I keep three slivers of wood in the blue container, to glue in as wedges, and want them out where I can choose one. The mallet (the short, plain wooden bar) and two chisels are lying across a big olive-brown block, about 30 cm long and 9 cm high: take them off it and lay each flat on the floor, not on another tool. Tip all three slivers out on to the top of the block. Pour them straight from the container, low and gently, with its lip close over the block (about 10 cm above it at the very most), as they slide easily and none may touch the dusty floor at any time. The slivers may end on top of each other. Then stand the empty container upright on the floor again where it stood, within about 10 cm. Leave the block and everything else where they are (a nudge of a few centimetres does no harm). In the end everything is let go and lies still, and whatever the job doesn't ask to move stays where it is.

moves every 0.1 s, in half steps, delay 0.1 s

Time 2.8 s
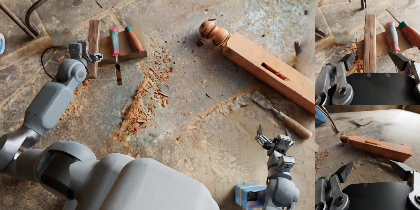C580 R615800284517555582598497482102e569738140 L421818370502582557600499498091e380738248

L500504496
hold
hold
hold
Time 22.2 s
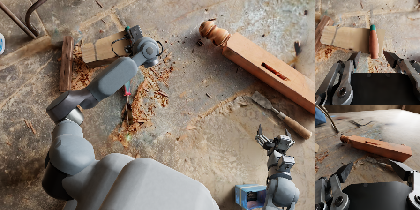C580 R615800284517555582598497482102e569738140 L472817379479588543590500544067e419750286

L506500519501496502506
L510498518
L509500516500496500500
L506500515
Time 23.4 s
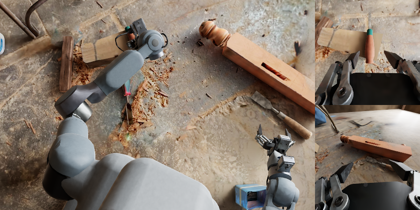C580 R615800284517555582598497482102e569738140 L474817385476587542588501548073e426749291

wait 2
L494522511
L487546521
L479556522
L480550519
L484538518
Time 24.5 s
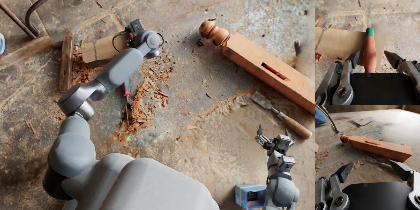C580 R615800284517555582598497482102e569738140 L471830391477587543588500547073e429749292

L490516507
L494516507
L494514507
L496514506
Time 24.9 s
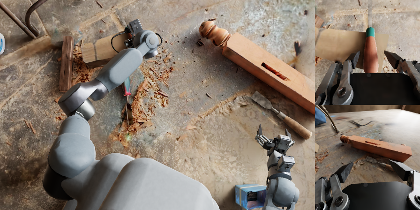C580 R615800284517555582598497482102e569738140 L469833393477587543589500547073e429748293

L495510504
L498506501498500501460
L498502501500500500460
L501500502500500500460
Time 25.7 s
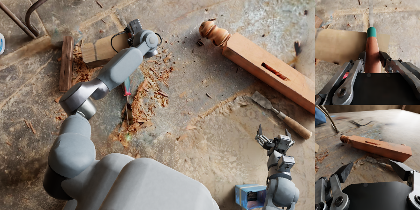C580 R615800284517555582598497482102e569738140 L469834393477587543589501546035e430748293

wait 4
L503474497
L508446492
L525444483502504499490
L542460471503508497490
L548484455499510498490
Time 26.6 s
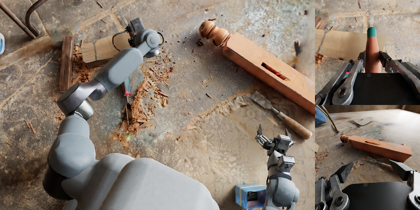C580 R615800284517555582598497482102e569738140 L471828391477587543589501546035e428748292

L549492453500510500490
L552496454502510499490
L554496453502510499490
L551496452500510500490
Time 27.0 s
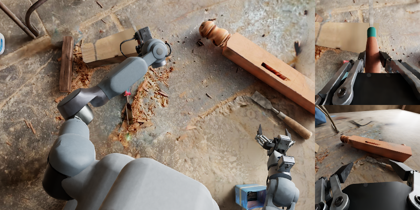C580 R615800284517555582598497482102e569738140 L481827380481588544592501539035e428751288

L552494454500510500490
L550498454500508500490e517518473
L550502454502508499490e519520472
L549512453499508498490
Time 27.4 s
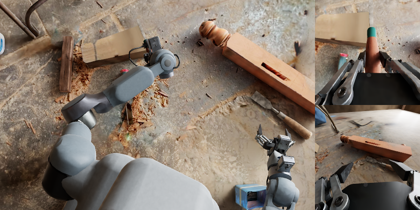C580 R615800284517555582598497482102e569738140 L491827371483587545594501533035e430754284

L545518457500508500490
L541532463500508500490
L535542465500508500490
L521554473
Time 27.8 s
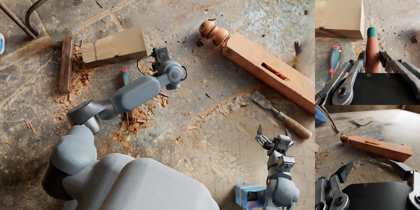C580 R615800284517555582598497482102e569738140 L500832362486588546596500527035e434757280

L517560479500504500490
L509564490
L502560495
L497542499
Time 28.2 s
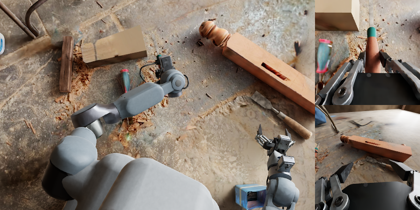C580 R615800284517555582598497482102e569738140 L504842359488588547597500525035e436758278

L498532501
L501526506
L501526506
L501520506
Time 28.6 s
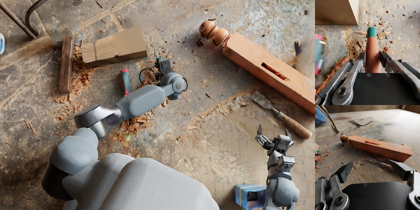C580 R615800284517555582598497482102e569738140 L503851357488588546597501525035e438759277

L499514507e503492516
L501506506e498490520
L500502511
L500506509
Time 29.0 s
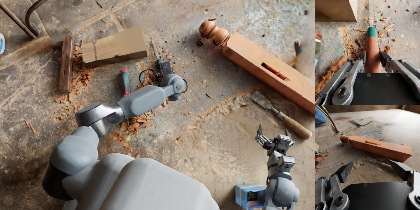C580 R615800284517555582598497482102e569738140 L503855357488588546597501525035e439758279

L499510507
L502512506
L502504506
L502502504500500500525
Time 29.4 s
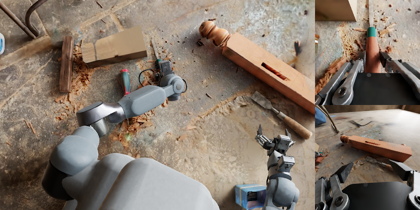C580 R615800284517555582598497482102e569738140 L503857358488588547597501525035e440758279

L498500501500500500525e498494512
L498500501500500500521e498494510
L499496507501500502507
L501496506
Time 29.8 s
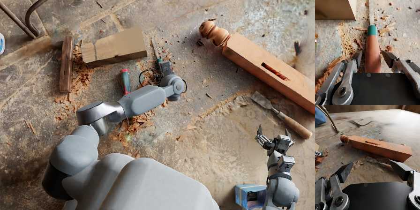C580 R615800284517555582598497482102e569738140 L503857358488588546597500525058e440757280

L500498504
hold
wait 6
R498500486497490497500 L500470500
R497500473493482494500 L500440500
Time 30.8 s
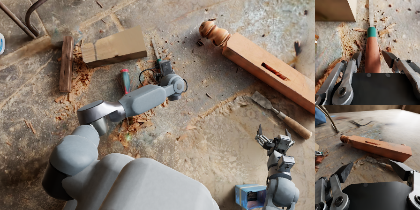C580 R615800284517555582598497482102e569738140 L503857359487588547597501525059e440757281

R502500464490478491500 L504422500503502497500
R499502463490478491500 L506422498
R501502462490478491500 L506426493501504497500
R499502457489476490500 L512428482508514494500
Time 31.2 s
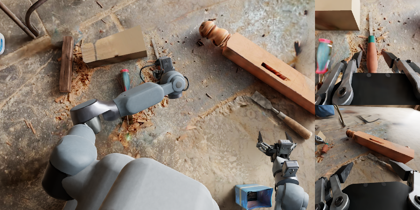C580 R613799278506559581600492499102e577729136 L503842358487587547597501524059e434756281

R499502452486472488500 L511432471514522492500
R500502465490480491500 L508462468508518494500
R502502464490480491500 L514482466510522493508
R495502454487472490500 L515490463517528493508
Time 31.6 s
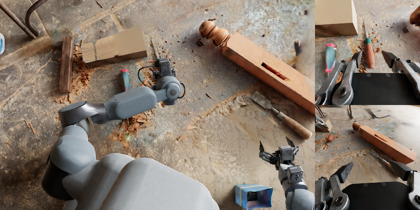C580 R612799271497565576598486516102e584720134 L505831354497584555599496512060e424755279

R501500447486468488500 L510498448517532493510e436494467
R500502445486468488500 L516498445517532493506e438492468
R500504445486468487500 L512498447517532493508
R499502446486466487500 L513498449517532493506
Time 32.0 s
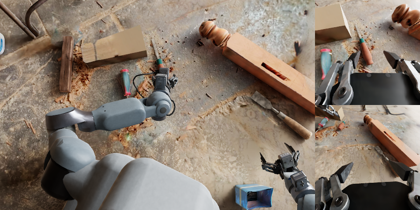C580 R611799262487571569591482536102e590710133 L508830348512576564599491492069e414754275

R497500447486466488500 L511498450515532494508
R499500448486468488500 L512498447515532494505
R499500448486468487500 L511498450517532493507
R499500448486468487500 L510500448517532493505
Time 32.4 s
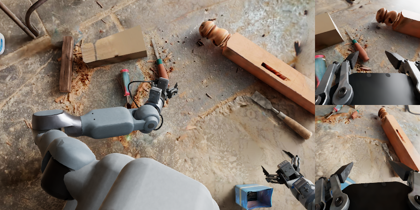C580 R610799250477579556576479561102e595701133 L511828338533565568593489466078e402749273

R497498449486468488500 L508500449517532493508
R496498450486468488500 L510500448517530493505e466482486
R496498450486466488500 L509502450515530495507e471484489
R494496450486466488500 L507504451515530495505
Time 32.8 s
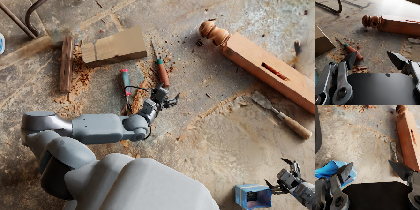C580 R609800239473587542558480579102e597696133 L515826329552553567582490444086e395744272

R496496451486468488500 L504500455517532495508
R495498452486468488500 L505502452517532493506
R495498452486466488500 L505504452517530493508
R494496450487466490500 L506504454517530495505
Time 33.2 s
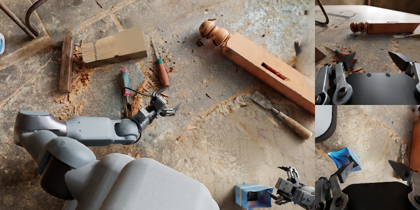C580 R608799229472592526536485592102e598692134 L518825320569542559567494426094e391741272

R495496452487466490500 L504504459514526496506
R495498454486468488500 L500504470510522498500
R495498474492480492500 L500500485506512499500
R495498478494484496500 Le497500493
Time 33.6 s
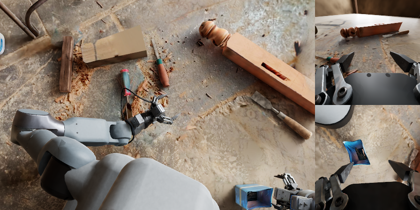C580 R608799220475596513516491598102e599690134 L519825313579535550554499416100e390740273

R497498473493482494500
R497498473493482494500
R496498480496486495500
R497500488497492497500
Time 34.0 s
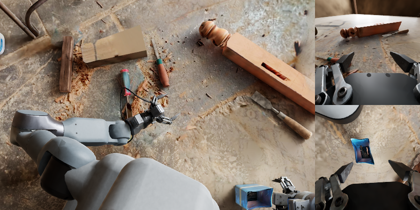C580 R607799215477597505503496600102e599689133 L519825313580534550553501415101e389740272

R497500488497494497500e505486502
R498500486497492497500
R498500486497490497500
R498498486497488497500
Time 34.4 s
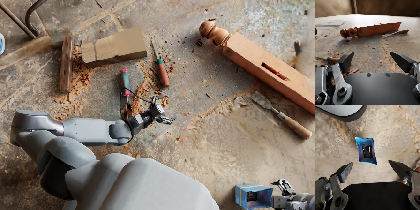C580 R607799212479598502498498600102e599688133 L519825313580534550553501415101e389740272

R499498487497490497500
R498498494
hold
hold
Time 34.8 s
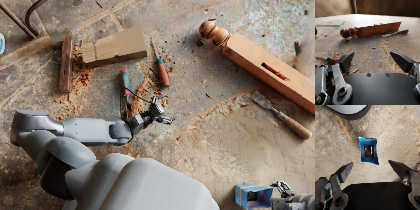C580 R607799210480598499493499600102e599687133 L519825313580534550553501415101e389740272

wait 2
R495520498
R490540498500502500500
R482552495
R482554493498504501500
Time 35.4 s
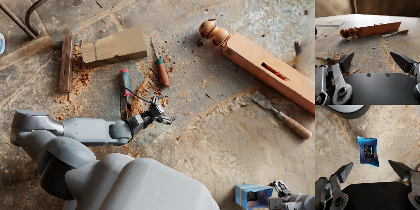C580 R605803210481598500493499600102e600687134 L519825313580534550553501415101e389740272

R487534495
R491530495
R494532501
R490534498
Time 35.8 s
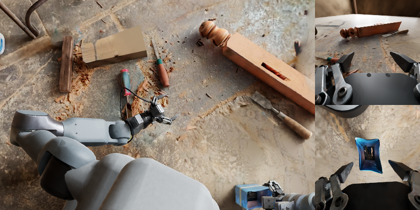C580 R603810210481598500495499600102e603686137 L519825313580534550553501415101e389740272

R494524496
R497518497499502498500
R497518499
R496516500
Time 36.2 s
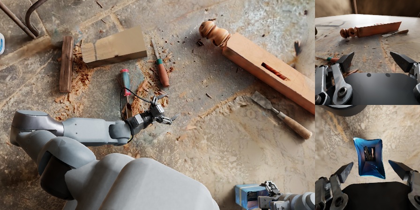C580 R601816209481598499495500600102e606685141 L519825313580534550553501415101e389740272

R497516499
R497516499
R497516499
R499510498
